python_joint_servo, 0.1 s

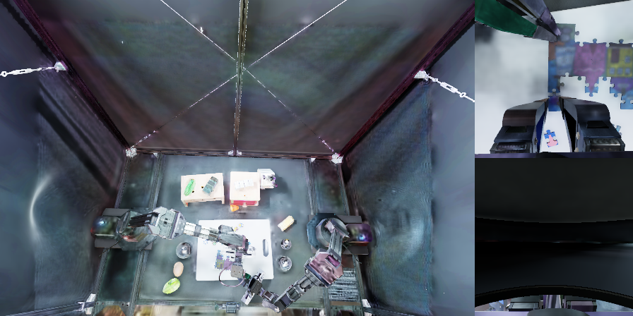R joints 47 40 16 -85 69 143, -188 -24 20, 53 78 -35, -83 56 -1, 0. L joints -8 37 -14 -10 66 90, -108 -27 23, -16 2 -99, 9 100 0, 10. Camera -205 19 1252, 44 -2 -90, 2 -100 4
right.servo_j([0.824, 0.694, 0.276, -1.489, 1.207, 2.495])
right.gripper.move(0.000)
left.servo_j([-0.141, 0.653, -0.238, -0.177, 1.145, 1.573])
left.gripper.move(0.010)

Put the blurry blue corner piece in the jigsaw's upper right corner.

right.servo_j([0.822, 0.699, 0.277, -1.484, 1.201, 2.495])
left.servo_j([-0.147, 0.639, -0.226, -0.178, 1.137, 1.570])
left.gripper.move(0.006)
